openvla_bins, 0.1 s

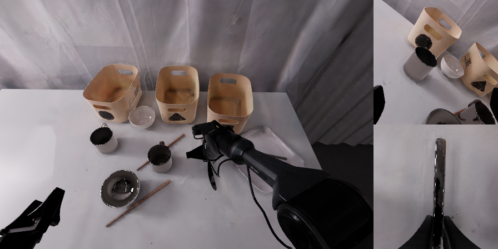R 77 114 653, -4 36 93, 98 -15 10, 10. L -337 182 420, 2 -65 76, 80 -44 -40, 100. Camera 638, 0 -61 -80

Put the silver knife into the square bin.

128 127 127 128 128 128 0 128 128 128 128 128 128 255
